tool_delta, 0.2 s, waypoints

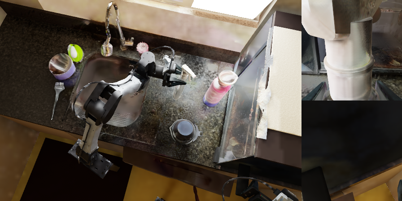R 389 820 -32, 46 57 68, 81 4 -59, 98. L 149 927 429, 97 2 -24, -24 -5 -97, 46. Camera 1118, 0 94 33, 100 0 0

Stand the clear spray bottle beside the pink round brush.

R500500500 L520504499500503505483
